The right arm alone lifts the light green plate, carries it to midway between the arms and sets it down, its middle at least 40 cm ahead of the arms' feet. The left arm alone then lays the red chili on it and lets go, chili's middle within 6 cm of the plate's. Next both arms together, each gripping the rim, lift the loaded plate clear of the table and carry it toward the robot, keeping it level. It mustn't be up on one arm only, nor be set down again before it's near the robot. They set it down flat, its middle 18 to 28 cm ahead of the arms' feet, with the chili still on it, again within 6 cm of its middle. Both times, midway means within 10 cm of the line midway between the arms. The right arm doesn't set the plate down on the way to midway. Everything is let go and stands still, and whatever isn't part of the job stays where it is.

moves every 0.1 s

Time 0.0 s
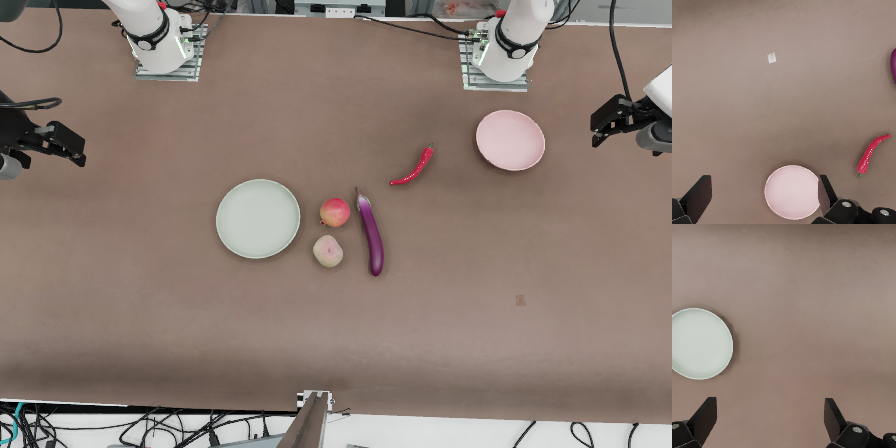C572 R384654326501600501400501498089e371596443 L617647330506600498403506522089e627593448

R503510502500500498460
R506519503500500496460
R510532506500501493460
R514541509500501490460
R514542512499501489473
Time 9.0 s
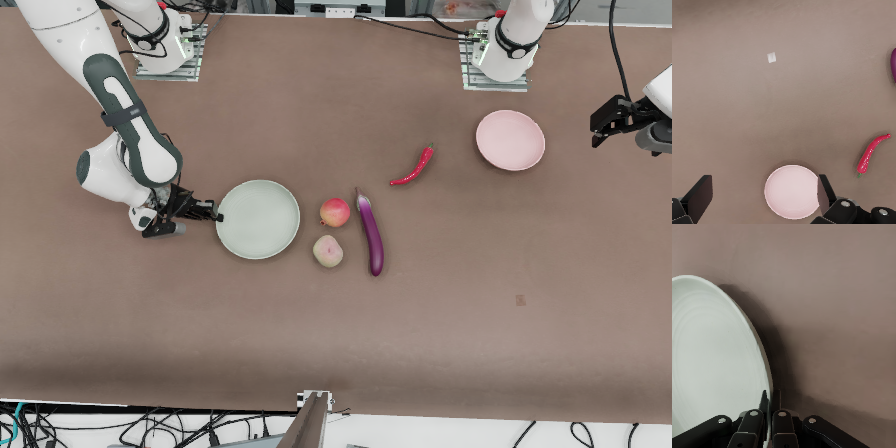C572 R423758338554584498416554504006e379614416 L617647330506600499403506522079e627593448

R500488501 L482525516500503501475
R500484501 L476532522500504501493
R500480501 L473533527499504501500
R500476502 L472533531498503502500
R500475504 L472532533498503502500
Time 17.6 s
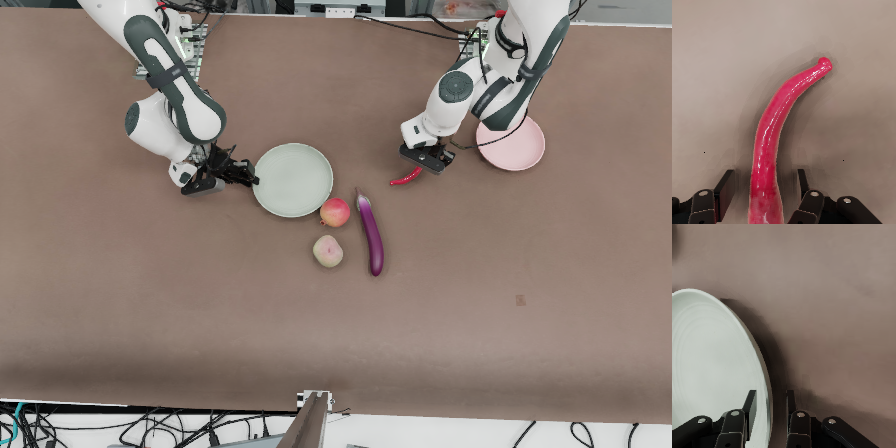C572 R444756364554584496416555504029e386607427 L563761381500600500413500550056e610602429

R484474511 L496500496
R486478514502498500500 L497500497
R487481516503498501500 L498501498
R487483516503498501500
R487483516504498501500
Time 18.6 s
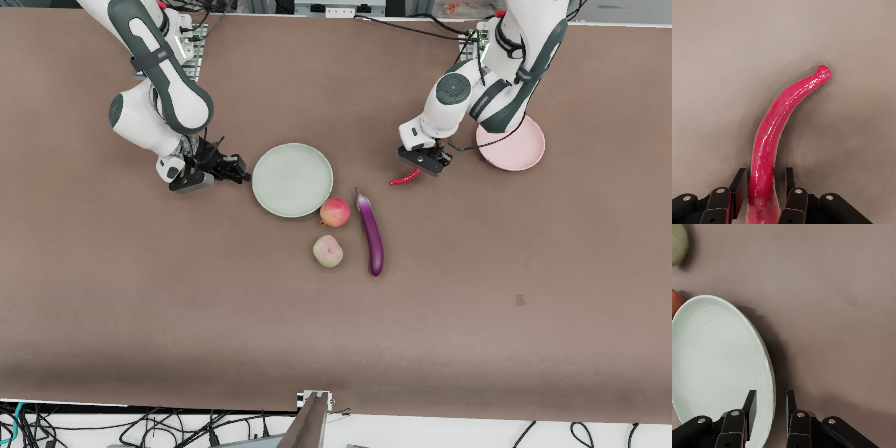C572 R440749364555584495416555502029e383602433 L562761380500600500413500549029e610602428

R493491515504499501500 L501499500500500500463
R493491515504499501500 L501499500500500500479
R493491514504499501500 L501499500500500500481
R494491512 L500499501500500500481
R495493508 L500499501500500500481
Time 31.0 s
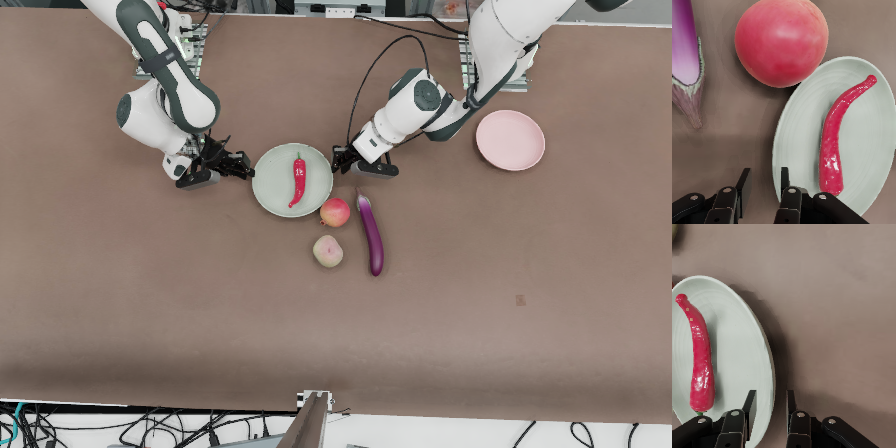C572 R442753368554584498416554504029e384603432 L502751372449586492415448490029e606618409

R510516494 L482519493502498504500
R510515495 L482519493502498504500
R510514495 L481519494502498504500
R510515495 L481520493501498504500
R509512495 L483517494501498504500
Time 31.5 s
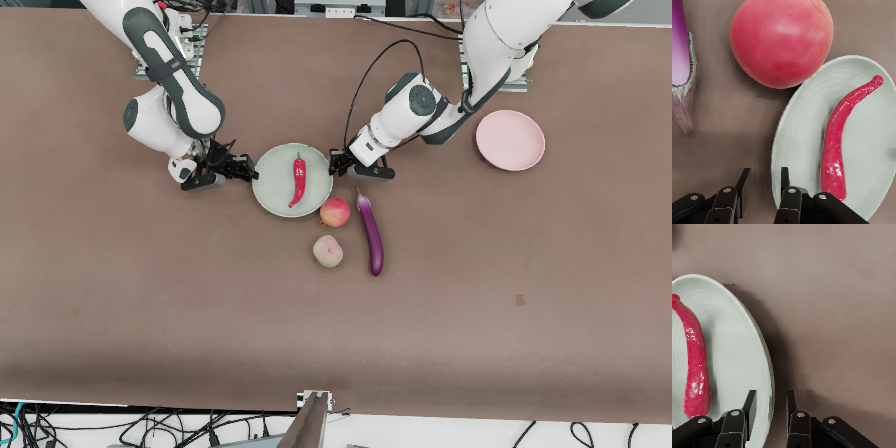C572 R444756368554584498416554504029e385605429 L500754371449586493415448490029e604621408

R507510496 L485515494501498504500
R506508496 L486513495501498504500
R505507496 L488511494501498503500
R504507496 L488511494501499503500
R504507496 L488511495501499503500
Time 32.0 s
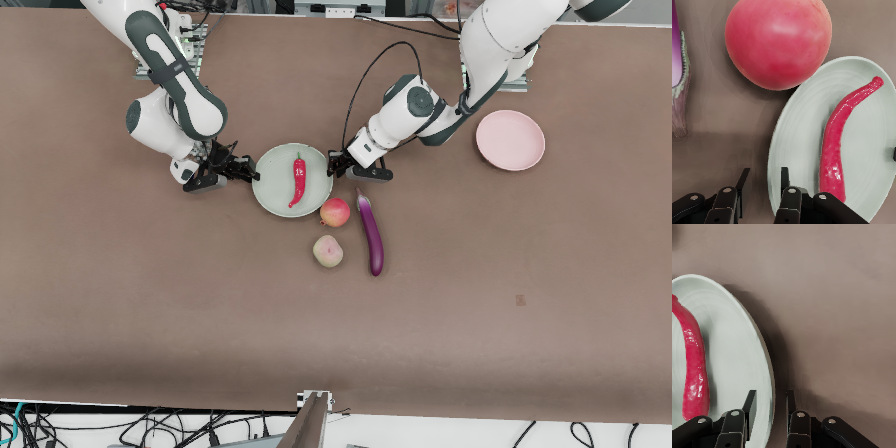C572 R445756367554584498416554504029e386606428 L498754370448585492415448490029e603622407

R504506497500500500471 L490511496501499503471
R502505497500500500471 L493512499501499502471
R501503498500500500472 L496510502501500501473
R499501498500500500488 L498506502501501501490
R501499500500500499494 L499501503501501500495
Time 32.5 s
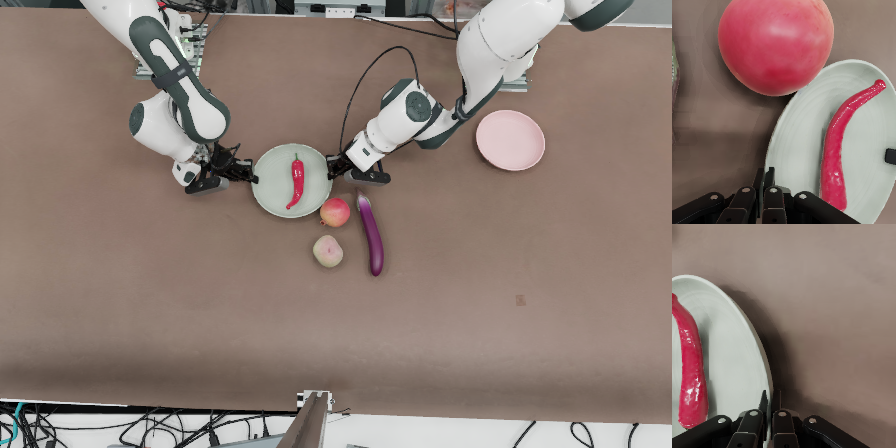C572 R446758367554584498416554503006e387607426 L496756369447584492417446488005e603625405

R501499500500500499494 L499501503501501500495
R501499500500500499494 L499501503501501500495
L499501503
L499501503
L499501503
L499501503
L499501503
L499501503
L499501503
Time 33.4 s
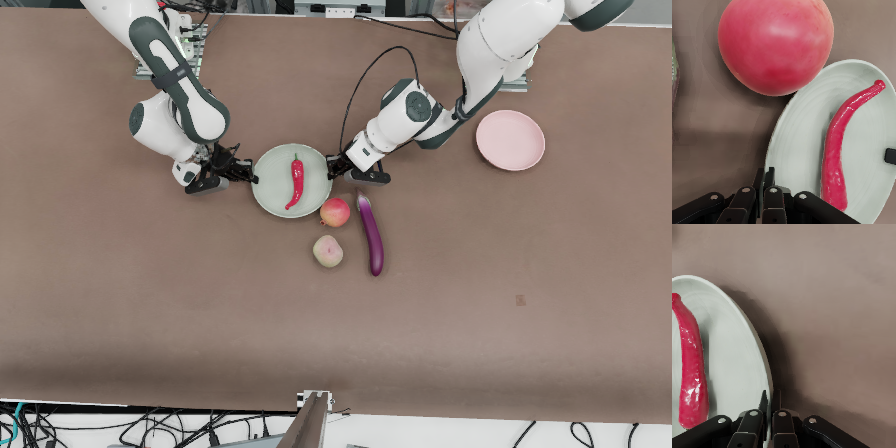C572 R445758367554584498416554503006e387607427 L496756369447584492417446488005e603625405

L499501503
L499501503
L499501503
L499501503
L499501503
L499501503
L499501503
L499501503
L499501503
L499501503
R500490502 L498492504
R499482503 L496483505
R497468507 L495469509
R496454510 L494455512
R501449523 L499450524
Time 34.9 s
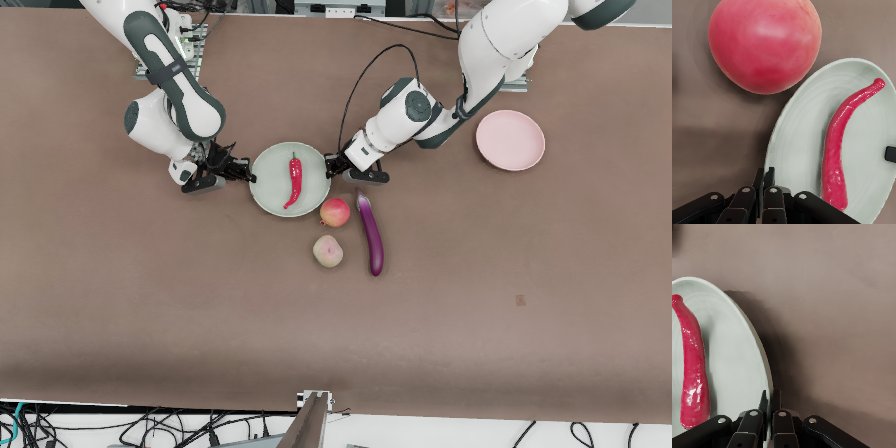C572 R444754366555584497416555504006e386605429 L495753370446584493417445488005e604623406

R507449536 L506449537
R510460537 L509458538
R517472545 L516470546
R522482548 L520479549
R523488545 L521485545
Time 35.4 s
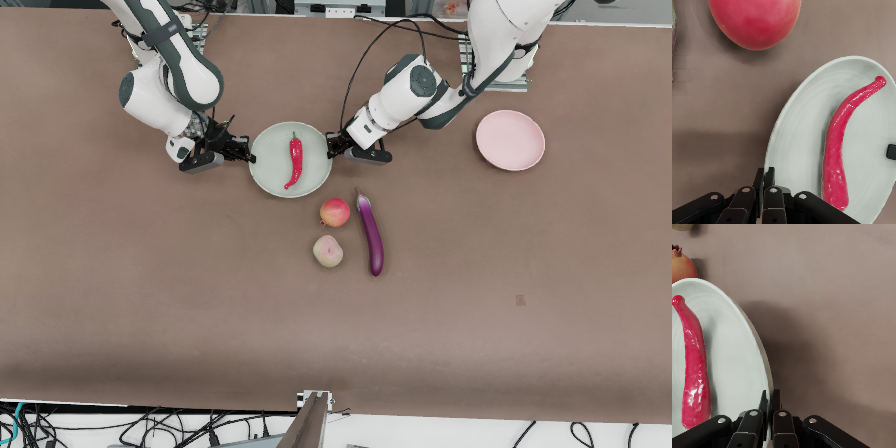C572 R446746378555584498417555504006e383598441 L497745381446584496417446487005e608615412

R524490546 L523487545497499499495
R525490547 L523486545496499500495
R523489542 L521485540495499500495
R523488543 L521484542495499500495
R523488543 L521483543495499500495
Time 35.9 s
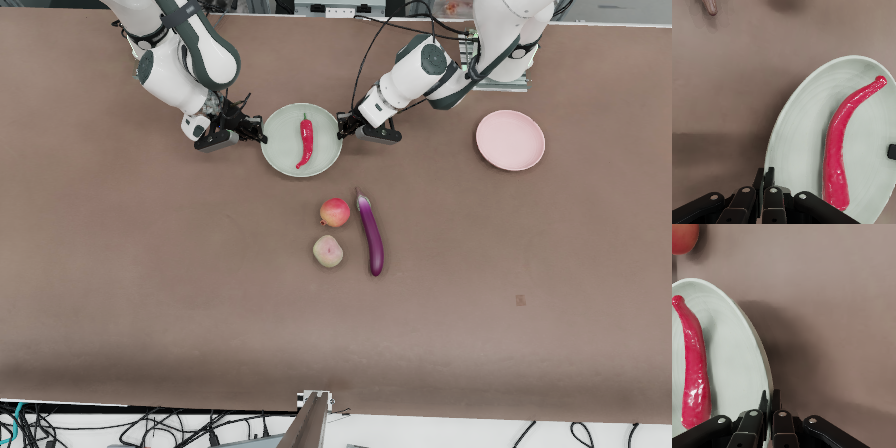C572 R453747393554584499416554505006e386597447 L504746397446584497417446487005e610612414

R521488539 L519483538495499500495
R522489540 L519484539495499500495
R522491541 L520486540494498500495
R519492532 L516486532494498500495
R516499525 L513494525494498500495
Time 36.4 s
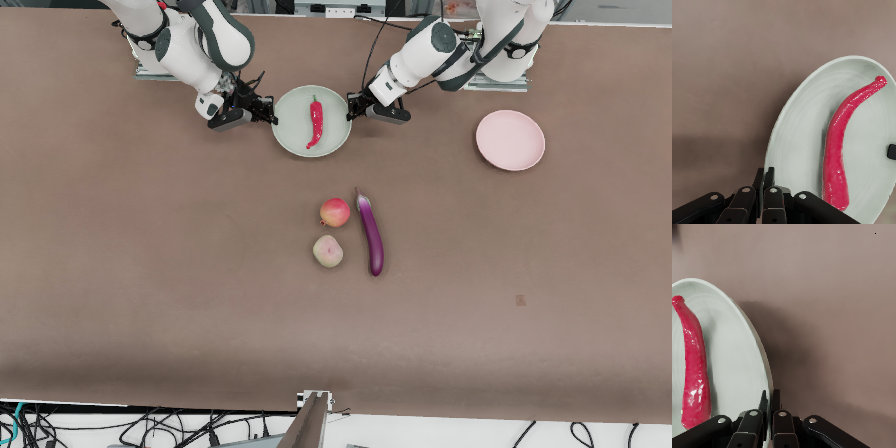C572 R459747408555584500416555505006e388596451 L510746411446584498417446486005e610610417

R513506519 L510500518494499500495
R509513511 L506507511494499500495
R508520506 L504514506495499500495
R507522500 L503515501496498500495
R506521498 L503515498497498500495
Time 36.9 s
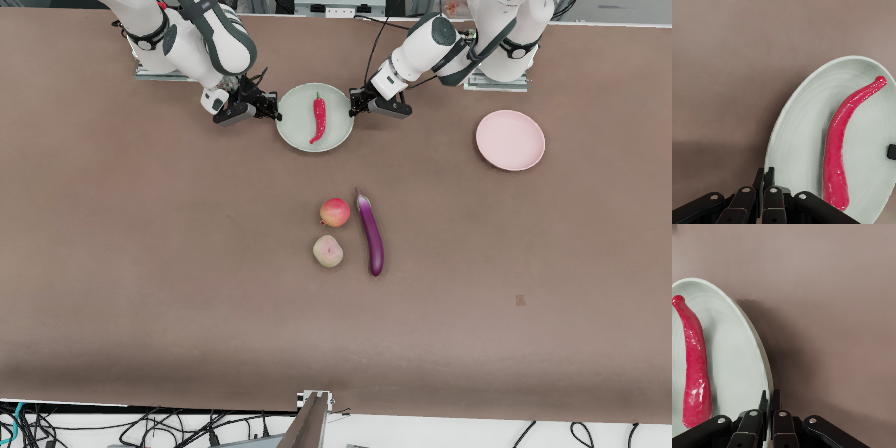C572 R461752413556583498417556504006e391598448 L512751416447584495416446488005e605611417

R505519497 L502514497497499500495
R503518496 L500512495497499501495
R502514496 L499508495497499501495
R501510497 L498505496497500501495
R501507497 L498501496496500501495
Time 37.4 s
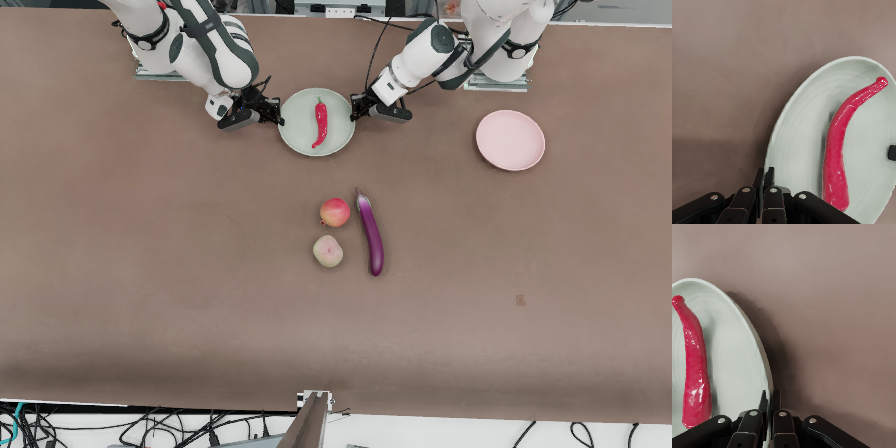C572 R462757412556583499417556504006e394601443 L513756416447585496416447487005e603616413

R501505497 L498499496496500501495
R501503498 L498497497496500501495
R501503498 L498497497496500501495
R501503498 L498497497496500501495
R501503498 L498497497496500501495
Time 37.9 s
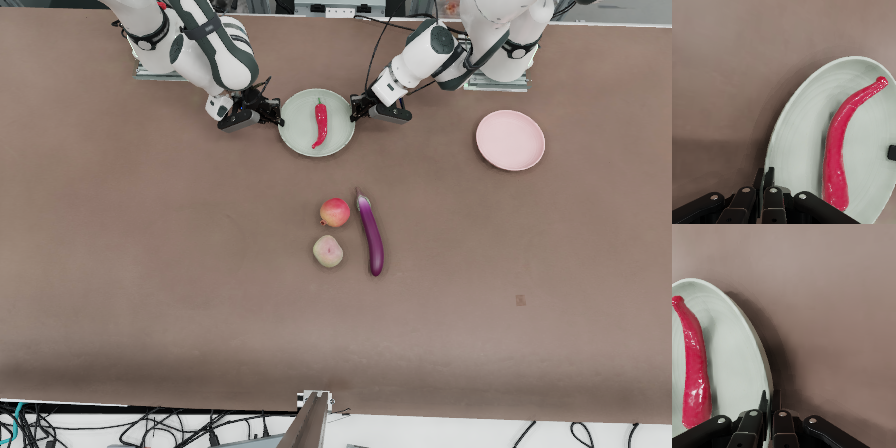C572 R462758412556583498417556504006e395601443 L513756416447585495416447487005e602616413

R501502498499500502523 L498496497496500501524
R501502498500500502523 L499496497496500501524
R500502498500500502523 L499496497496500501524
R495503500500500502512 L502497497497500500510
R484496502500500503500 L512491498
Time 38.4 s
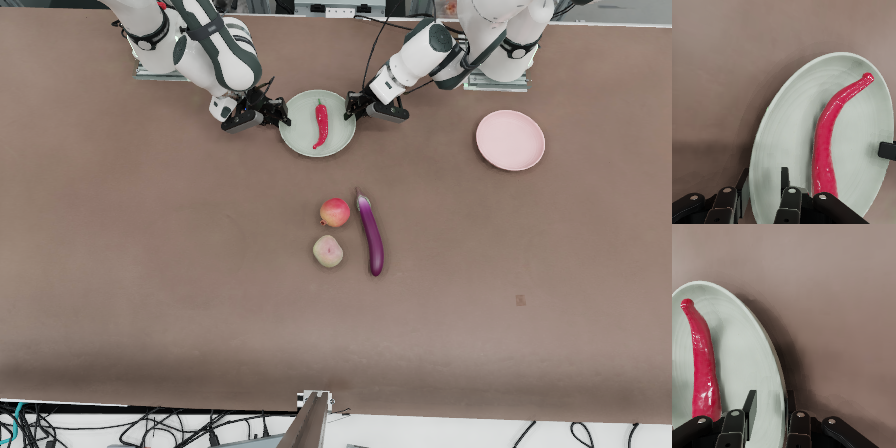C572 R465757411556583498418556503029e395601443 L511755416445583494417445488028e602616413

R477487502500500503500 L519483498
R470471503 L528468499e530463532
R463456504 L537455501
R462438504499500501540 L542442502498500497540
R463427507498500501540 L547438502497500494540
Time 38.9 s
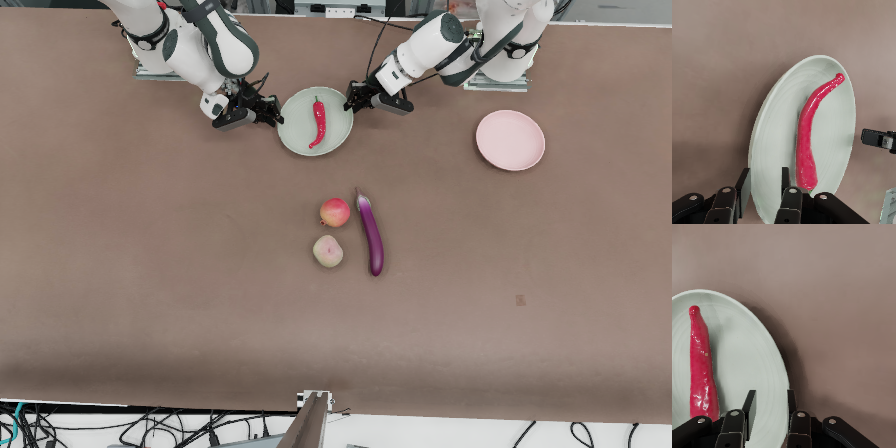C572 R460749409554584499416554505036e389597450 L510741416439579496422439486037e613610417

R468431510498499500540 L549451500496500491540
R470442513499499500540 L550468500496499489540e547455575
R473464513499499500533 L546491501496499488532e527469559
R476482512500499501520 L539507501497499488518e510480542
R479495511501499502507 L532518502498499489505
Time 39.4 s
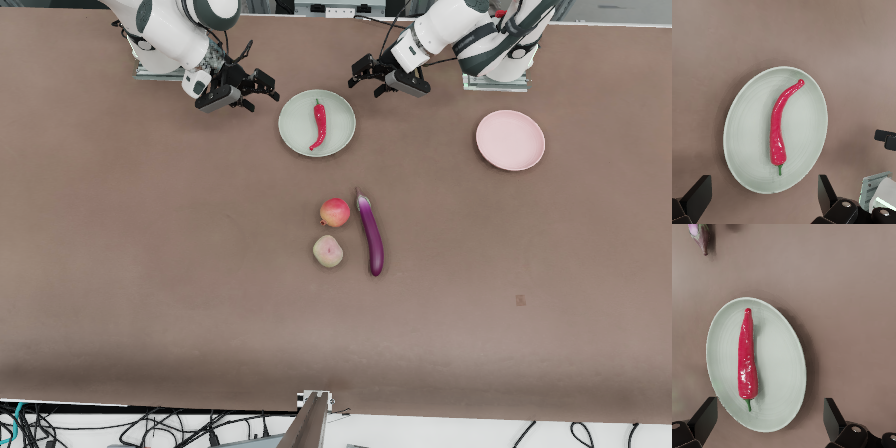C572 R456732410556583496418556503089e376591471 L517724415440579494421439488089e630598432

R482501509501499503500 L526521504499499490500
R484502508501499503500 L522521504499499491500
R485501507501499503500 L521520503498499492500
R487500506 L521520502498499492500
R491497504 L520518500498498492500
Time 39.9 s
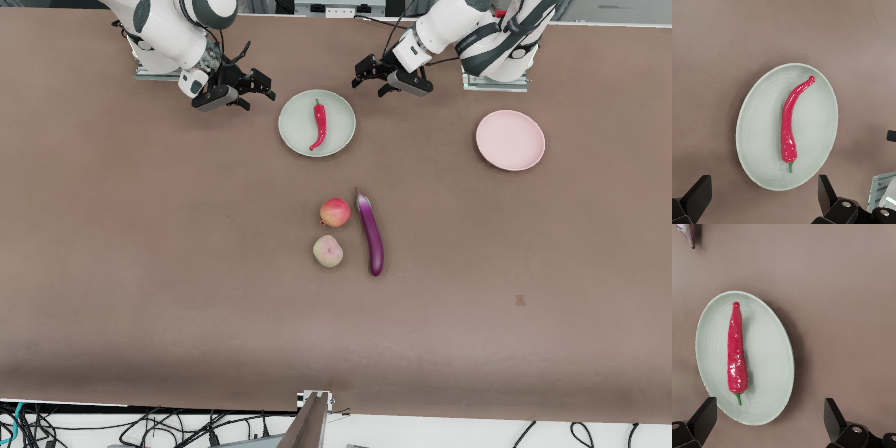C572 R453733412554584498416554504089e375591472 L520727417442582495419442489089e630597434

R495496502 L515513497498498494500
R498496501 L508507496498498496500
R500497500 L503503497
hold
R502501499 L498498500
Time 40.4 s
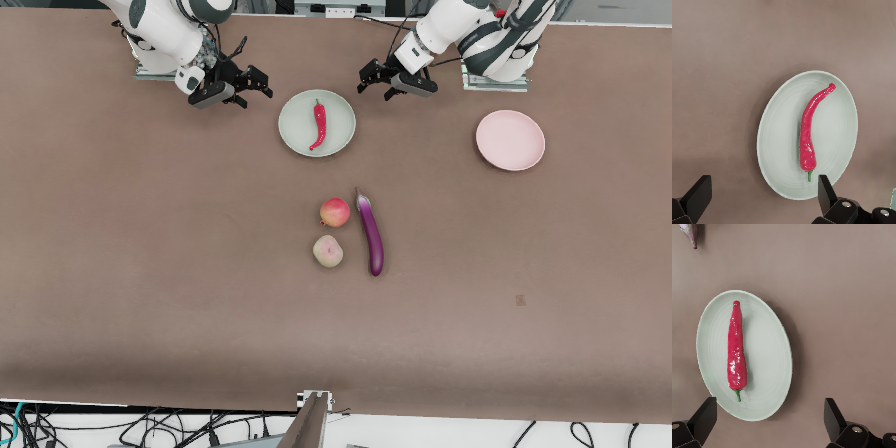C572 R451732412554584498416554503089e374591475 L524730416447585492416447488089e627595438

R502502499 L497497500
R502502499 L497497500
R502502499 L497497500
R502502499 L497497500
R502502499 L497497500
R502502499 L497497500
R502502499 L497497500
R502502499 L497497501
R502502499 L497498501
R502502499 L498498502
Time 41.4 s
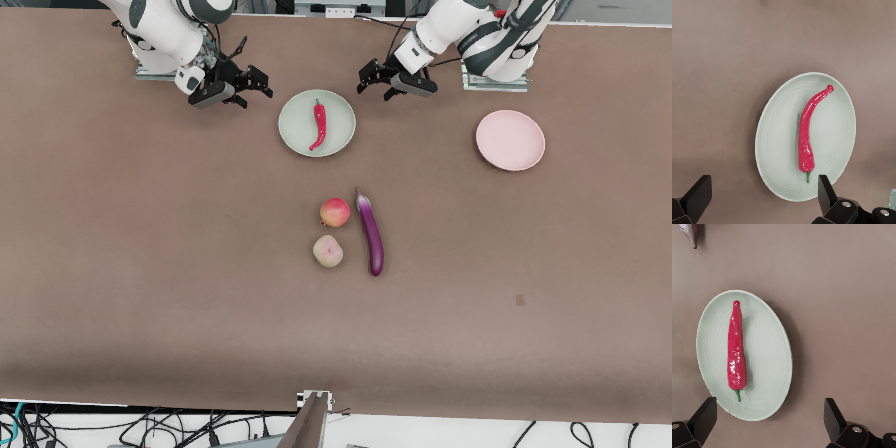C572 R451732412554584498416554503089e374591475 L523730416447584491416446488089e627595438

R502502499 L498499503
R501501499 L498499503
L499499503
L499499503
L500500502
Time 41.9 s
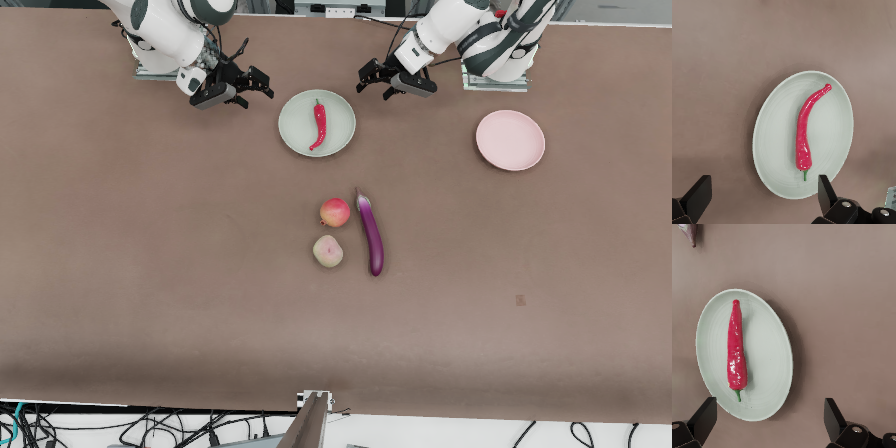C572 R452732412554584498416554503089e374591474 L523729416446584492417445487089e628596437

hold
hold
hold
hold
hold
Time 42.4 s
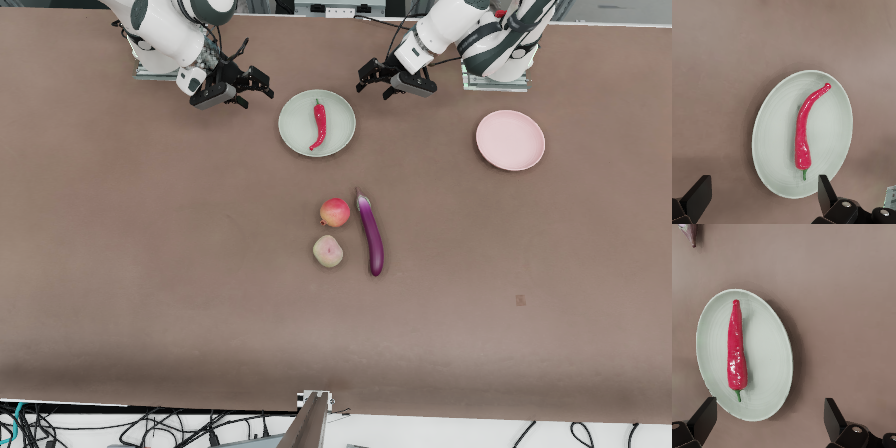C572 R452732412554584498416554503089e374591474 L522729416446584492417445487089e628596437

done
